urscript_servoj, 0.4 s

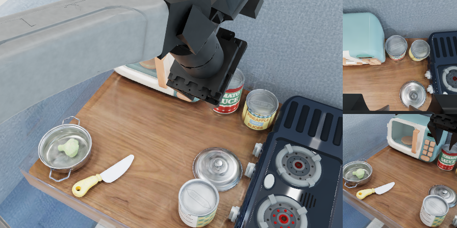R joints -15 92 79 -46 -6 -12, 358 -91 170, 52 -4 -86, -3 -100 2, 33. Camera 18 -218 623, 52 28 -81, 47 -88 0
servoj([-0.2686, 1.6054, 1.3764, -0.8031, -0.1011, -0.2134])
rq_move(140)

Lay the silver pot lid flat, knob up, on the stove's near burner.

servoj([-0.3520, 1.8756, 1.5011, -0.9410, -0.0902, -0.3433])
rq_move(136)
